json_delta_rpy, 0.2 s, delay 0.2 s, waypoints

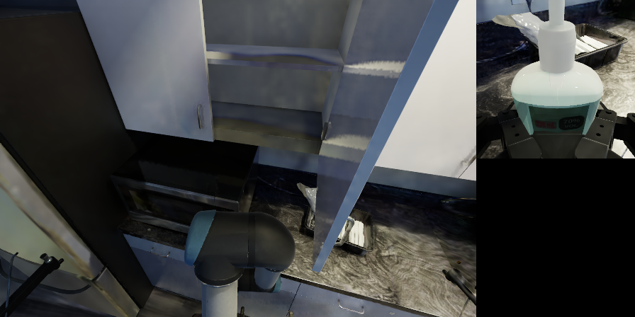R 443 -43 148, 53 -74 -42, -81 -58 1, 65. Camera -80 84 992, 78 5 -62, 6 -100 0

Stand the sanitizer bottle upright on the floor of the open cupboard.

{"arm": {"position": {"x": 13.2, "y": 19.2, "z": 100.6}, "rotation": {"roll": -0.1, "pitch": -0.5, "yaw": 3.6}, "grip": 0.29}}
